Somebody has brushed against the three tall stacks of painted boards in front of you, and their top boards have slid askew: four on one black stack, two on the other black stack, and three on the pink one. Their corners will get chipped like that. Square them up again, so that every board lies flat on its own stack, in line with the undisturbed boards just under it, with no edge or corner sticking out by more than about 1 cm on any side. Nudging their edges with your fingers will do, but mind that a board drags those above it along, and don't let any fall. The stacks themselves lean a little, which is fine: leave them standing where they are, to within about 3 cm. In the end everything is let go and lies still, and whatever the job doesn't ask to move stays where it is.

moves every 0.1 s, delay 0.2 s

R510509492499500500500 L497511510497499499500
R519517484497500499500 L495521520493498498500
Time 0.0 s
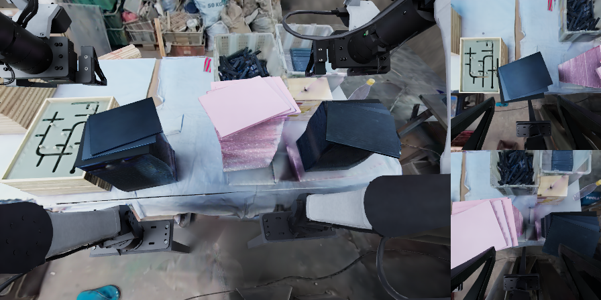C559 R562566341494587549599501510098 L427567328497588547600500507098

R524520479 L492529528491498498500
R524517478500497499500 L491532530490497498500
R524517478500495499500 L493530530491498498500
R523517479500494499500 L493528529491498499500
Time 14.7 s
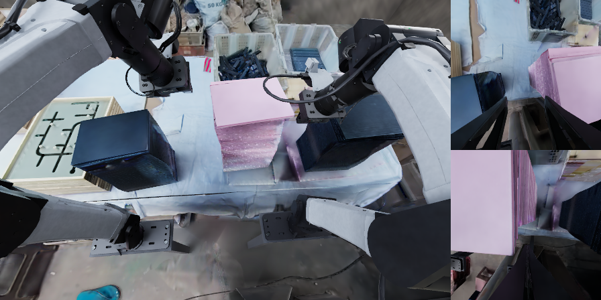C559 R552594327481594529597514520000 L472582342515588545598482502059

R482513481494507489514 L467466491502497512510
R480514485494509490534 L467466492502497512519
R478514490495510491534 L467468492501497512519
R483514494496511492516 L472475495501498511509
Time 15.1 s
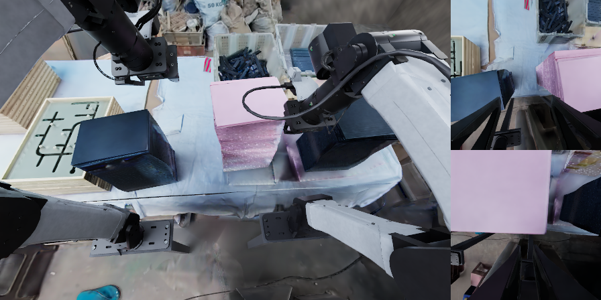C559 R542595320488596525597507523039 L463570337506588547599491505089

R480513496497511492534 L481489500500499508500
R475510497498510491533 L488501502498500507500
R481507500499509493515 L492506502497500505500
R489503509502509494511 L493506502497500504500
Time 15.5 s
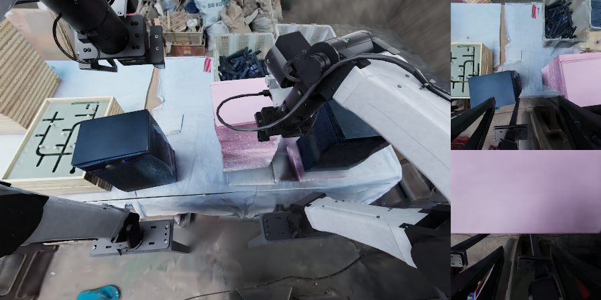C559 R531598317494598519598502521086 L458562335500587550600496506097

R493501515504508496511 L494505502497499504500
R495501522510505497505 L494505502497499504500
R498502528515503499500 L496504502498499503500
R503502529519502498500 L497502501
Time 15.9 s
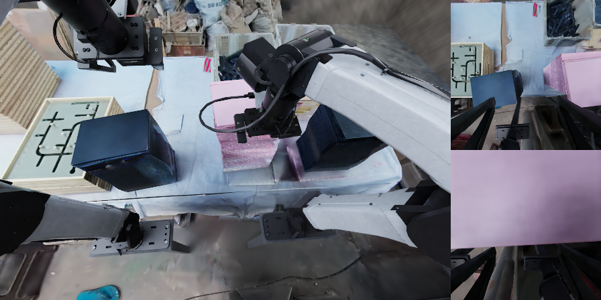C559 R526600320498598520599499515097 L457564336498588548600499506097

R508506525520501497500 L498500500
R511508522518501495500
R512508522515501494500
R512508524510501493500
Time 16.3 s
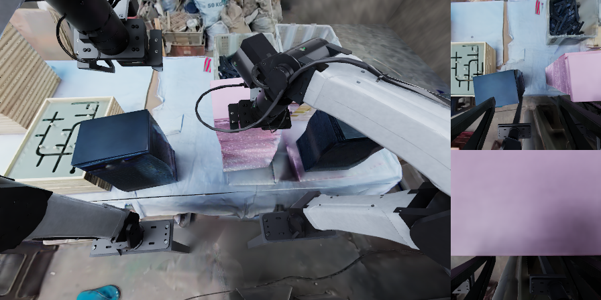C559 R522599329492591540599503514097 L456564336497588547600500506097

R512508525507501493500
R514505505504501493500
R515502489504501493500
R516500482504501493500
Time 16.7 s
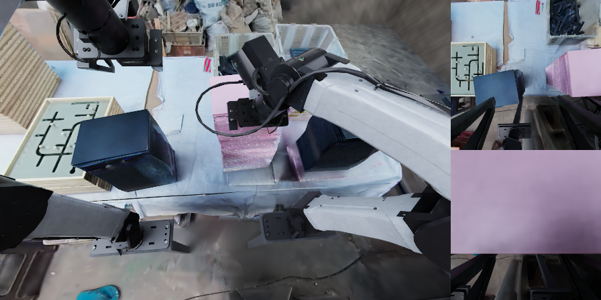C559 R522599332491589545599502514097 L456564336497588547600500506097

R515490484504502494500
R512486492503503495500
R509483499503503496500
R505478504504503498500
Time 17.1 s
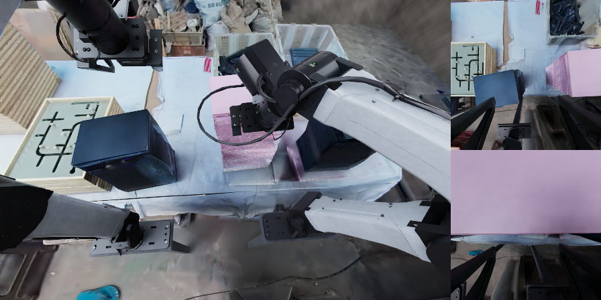C559 R525597327495589546599497516097 L456564336497588547600500506097

R504482504503503498500
R504486504503502498500
R504489503503502498500
R505491503503502497500
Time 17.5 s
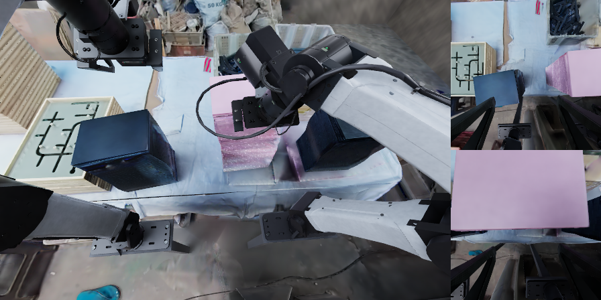C559 R524591327495588547599498515097 L456564336497588547600500506097

R505491503503502497500
R505491504502502497500
R505491504502502498500
R504493504503502498500
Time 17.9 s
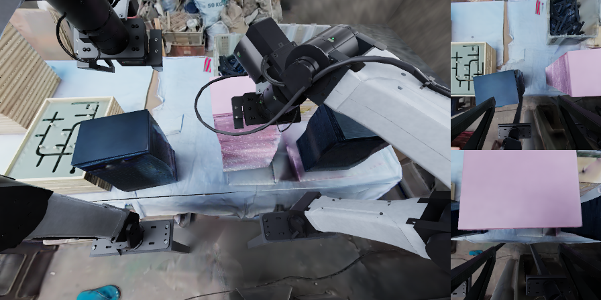C559 R524588326495588547599498515097 L456564336497588547600500506097

R505497504502502498500
R505498503502502497500
R505499503502502497500
R505499503502502497500
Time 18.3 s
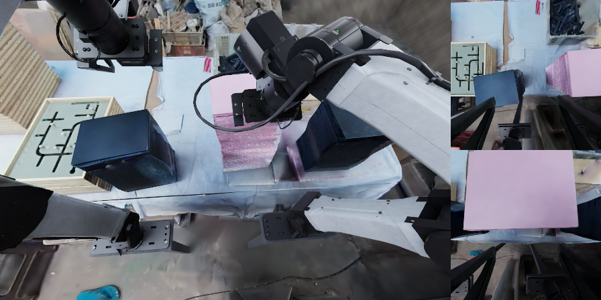C559 R524586327495588547599498515097 L456564336497588547600500506097

R505499504502502497500
R504499503502501498500
R503499502
R502499501
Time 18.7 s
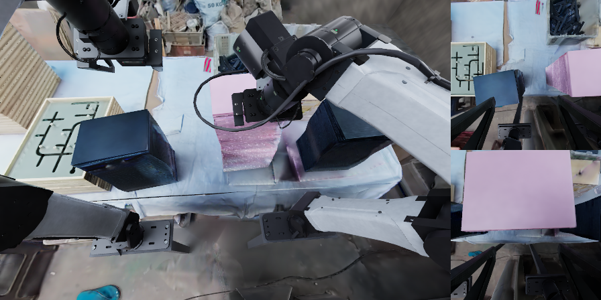C559 R525586327497588548599496513097 L456564336497588547600500506097

hold
hold
hold
hold
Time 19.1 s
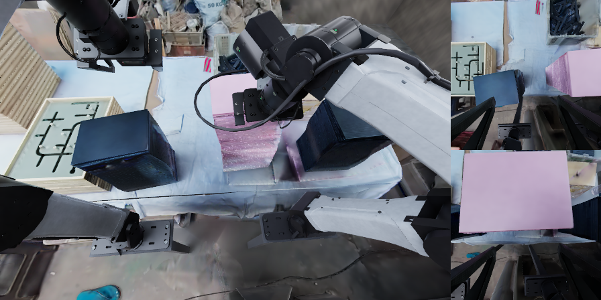C559 R525586327498587549599495513097 L456564336497588547600500506097

R514494500
R528488499
R537484498500500501500
R536481497
R534481498500496502500
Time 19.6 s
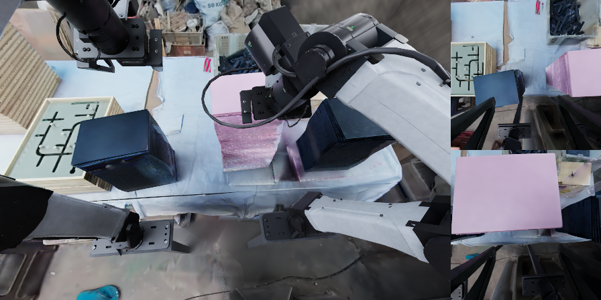C559 R533583328500587550599495509097 L456564336497588547600500506097

R532483498499495502500
R532484497499494502500
R531484497499493502500
R529484497499492503500
